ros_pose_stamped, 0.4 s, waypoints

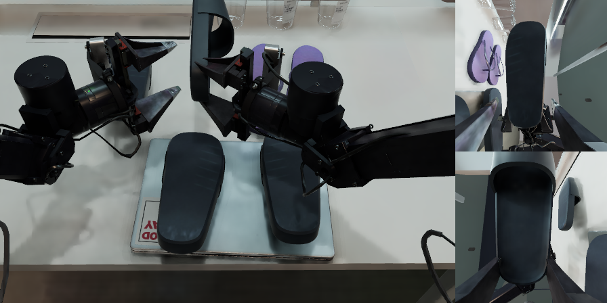R 376 46 213, 56 83 -1, -2 0 -100, 63. L 395 92 214, 59 -81 0, 0 -1 100, 88. Camera -119 12 674, 62 -1 -79, 0 -100 1
right_pose: {position: {x: 0.3758, y: 0.0458, z: 0.2132}, orientation: {x: -0.679, y: 0.212, z: -0.199, w: 0.674}}
right_gripper: {position: 0.0632}
left_pose: {position: {x: 0.3947, y: 0.0922, z: 0.2144}, orientation: {x: 0.674, y: 0.220, z: 0.222, w: 0.670}}
left_gripper: {position: 0.0877}

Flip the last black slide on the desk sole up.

right_gripper: {position: 0.0229}
left_pose: {position: {x: 0.4081, y: 0.0520, z: 0.2121}, orientation: {x: 0.673, y: 0.223, z: 0.226, w: 0.668}}
left_gripper: {position: 0.0878}
